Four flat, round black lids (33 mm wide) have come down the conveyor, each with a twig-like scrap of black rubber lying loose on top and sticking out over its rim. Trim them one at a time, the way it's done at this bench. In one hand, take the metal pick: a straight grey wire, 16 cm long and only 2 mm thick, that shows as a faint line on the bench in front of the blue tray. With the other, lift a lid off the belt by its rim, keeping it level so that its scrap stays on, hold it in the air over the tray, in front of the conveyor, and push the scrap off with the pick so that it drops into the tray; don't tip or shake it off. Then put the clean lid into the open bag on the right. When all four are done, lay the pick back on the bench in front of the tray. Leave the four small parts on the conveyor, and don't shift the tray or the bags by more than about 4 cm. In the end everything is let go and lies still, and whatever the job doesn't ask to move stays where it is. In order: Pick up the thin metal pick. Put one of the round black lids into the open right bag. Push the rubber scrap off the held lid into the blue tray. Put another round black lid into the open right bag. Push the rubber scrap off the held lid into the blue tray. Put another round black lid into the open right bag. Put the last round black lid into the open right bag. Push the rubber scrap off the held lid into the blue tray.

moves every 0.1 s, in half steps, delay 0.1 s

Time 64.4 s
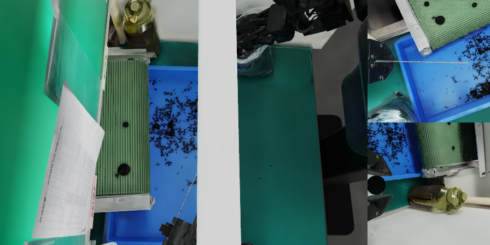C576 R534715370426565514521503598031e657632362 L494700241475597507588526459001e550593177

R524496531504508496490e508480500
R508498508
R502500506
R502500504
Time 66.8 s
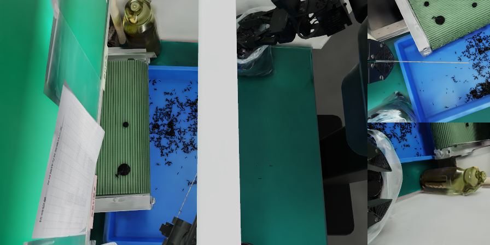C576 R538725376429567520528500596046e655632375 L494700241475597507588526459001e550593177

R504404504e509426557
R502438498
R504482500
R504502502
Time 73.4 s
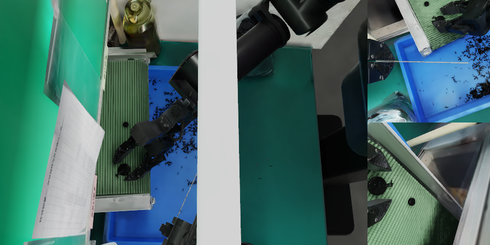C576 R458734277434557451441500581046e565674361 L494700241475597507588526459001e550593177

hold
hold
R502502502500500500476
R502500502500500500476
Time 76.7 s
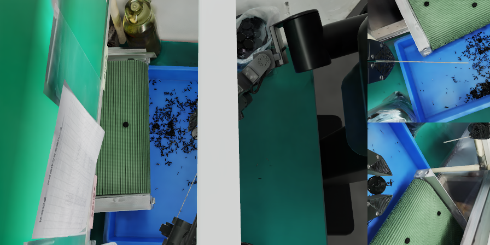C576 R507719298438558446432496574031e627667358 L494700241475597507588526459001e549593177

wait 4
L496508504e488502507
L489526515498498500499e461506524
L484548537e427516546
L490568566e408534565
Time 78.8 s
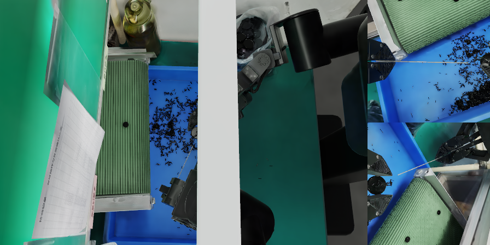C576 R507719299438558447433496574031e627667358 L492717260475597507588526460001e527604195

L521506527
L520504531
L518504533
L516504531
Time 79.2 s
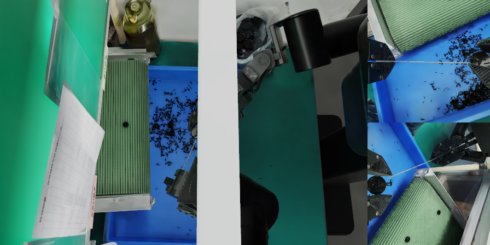C576 R507719299438558447433496574031e627667358 L494718265475597506588525460001e525607199

L517502527
L515502523
L507502514
L502502508
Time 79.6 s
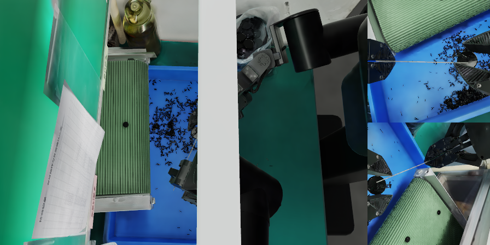C576 R507719299438558447433496574031e627667358 L497719270475597506588525460001e523610202

L494500502
L488500499
L482500495
L480498493
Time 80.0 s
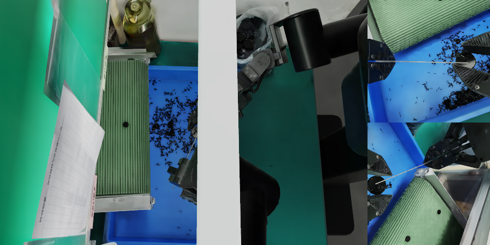C576 R507719299438558447433496574031e627667358 L496719270475597506588525460001e523609203

L478498491
L477498489
L473498489
L469496486
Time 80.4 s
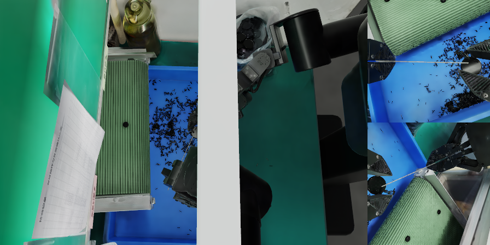C576 R507719299438558447433496574031e627667358 L493719269476597506588524459001e523608202

L469494482
L473494475
L488466455
L501438440
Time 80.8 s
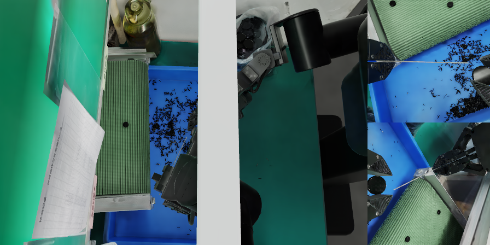C576 R507719299438558447433496574031e627667358 L488718265476597506588525459001e525605199

L505422436
L504422434
L498450460
L493480486
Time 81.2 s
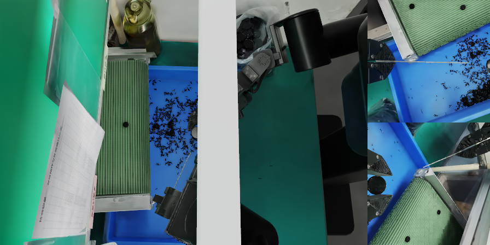C576 R507719299438558447433496574031e627667358 L490705254476597506588525459001e534596189

L500496500
hold
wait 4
R504502506498504500490e506496500
R511502527494514498490e526484501
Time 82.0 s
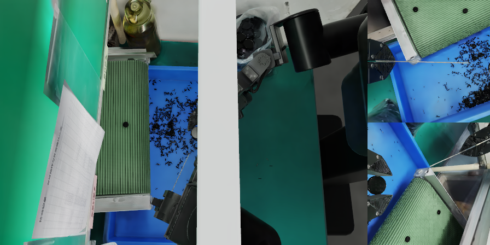C576 R507718299438557447433497574031e628666358 L489703253475597506588525460001e535594187

R523506561492526496490e550466503
R537508596492538494490e570446504
R553512627493550490490e584428505
R570510654495558488490e590410507
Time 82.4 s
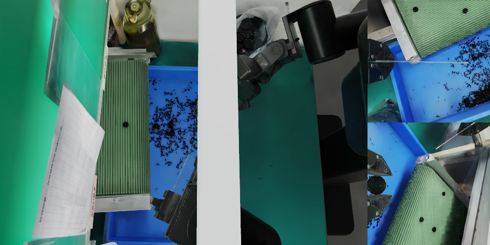C576 R511718312428555457451504587031e638659359 L489703253475597506588525459001e535594187

R585506675499562488490e588396507
R596502687503562486490e578386508
R606496686507560482490e566384508
R605486674511556485490e552388507
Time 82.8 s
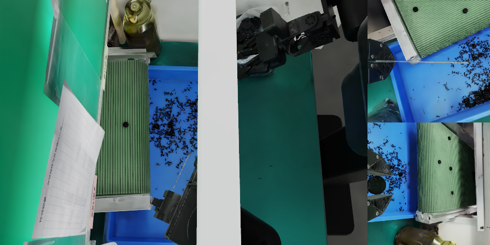C576 R527718348421561491495508600031e654639360 L489703253475597506588525459001e535594187

R596480645513546487490e538400506
R580482610511534489490e524422503
R550486567506520492490e514450503
R521494527504506496490e506480500
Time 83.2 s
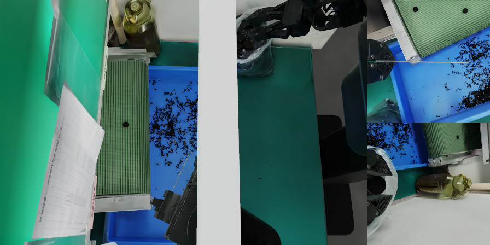C576 R544714374428566518525501597031e661622361 L489703253475597506588525459001e535594187

R504498508
hold
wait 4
R500530500
R500560500
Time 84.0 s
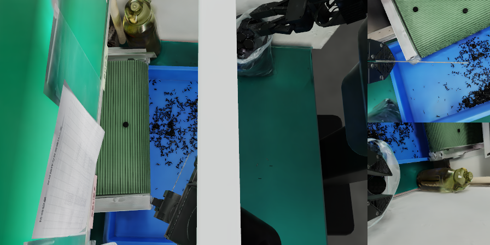C576 R545714376428567520527500596031e661620362 L489703253475597506588525459001e535594187

R500546496e488530543
R496538496e485524557
R496548492
R500546494
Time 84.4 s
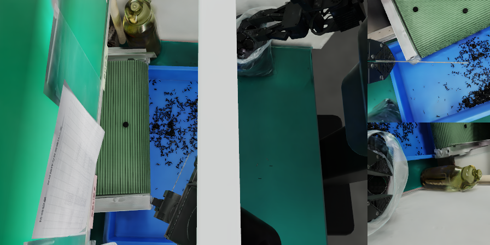C576 R545724377428567521527499596031e659626368 L489703253475597506588525459001e535594187

R496528496e484518541
R496512496498500500516e488508541
R498506492498498500516
R500502494498500500512
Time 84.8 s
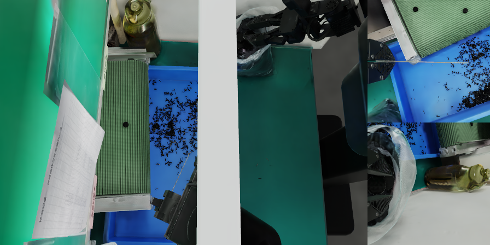C576 R545729377429567521527500596037e656630373 L489703253475597506588525459001e535594187

R498500496500500500505
R498500498
hold
hold
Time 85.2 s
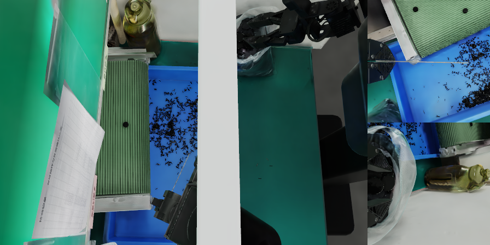C576 R545729377429567521528500596045e657629373 L489703253475597506588525459001e535594187

hold
R500470498
R500440500
R502414502e507430552
R504404504e503416560
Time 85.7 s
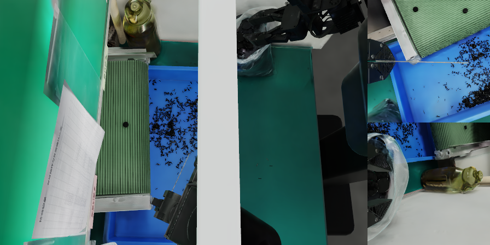C576 R545721376429567521528500596046e658625374 L489703253475597506588525459001e535594187

R502440498
R506482500
R506502502
R502500504
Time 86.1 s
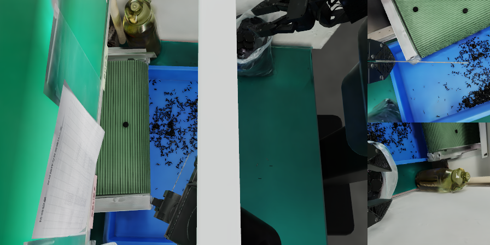C576 R545711376428567520527500596046e658616381 L489703253475597506588525459001e535594187

hold
hold
hold
hold
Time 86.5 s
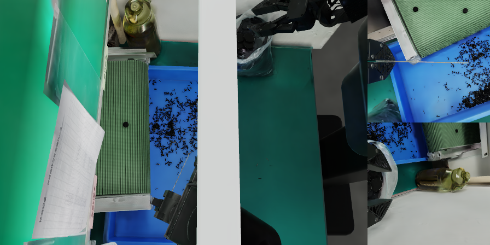C576 R545711376428567520527500596046e658616381 L489703253475597506588525459001e535595187

L502506500e500504500
L508520504502498500499e494514504
L520540509502494496499e488530507
L535562514502492492499e483548511
L549580519502492492499e481562515
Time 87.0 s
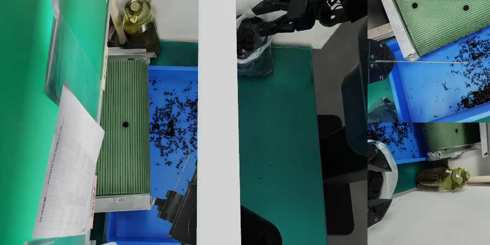C576 R545711376428567520527500596046e658616381 L491708254475597506589525462001e534599188

L567596520503490490499e483576519
L583604521503488486499e489588521
L599608521501488484499e497598522
L613608520499488484499e505604524
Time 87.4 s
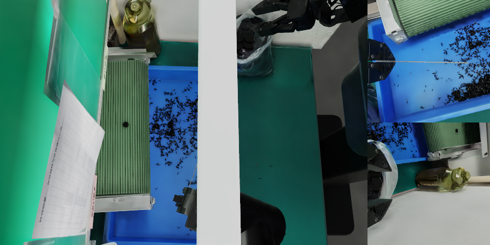C576 R545711376428567520527500596046e658616381 L503726257479598506593521470001e532613192

L627606521499490484499e515606525
L637600519499490484499e527606523
L643588516497490482499e537602522
L643576514497492482499e543594522
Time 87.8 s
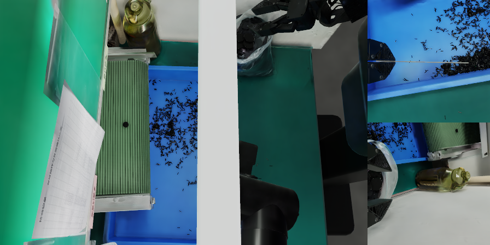C576 R545711376428567520527500596046e658616381 L525745259487599503597513477001e535633196

L635562513497492484499e547584521
L626550509495494484499e547572519
L606536508497496488499e543558516
L582524506499496490499e535542512
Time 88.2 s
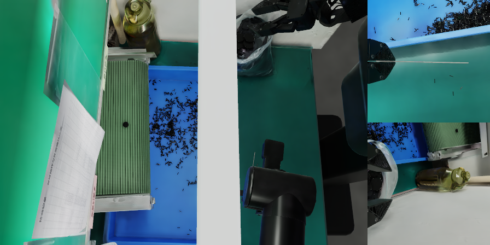C576 R545711376428567520527500596046e658616381 L549756261496600499598504482001e543648200

L552514505498498492499e522526507
L522506503e510512507
L506502502
hold
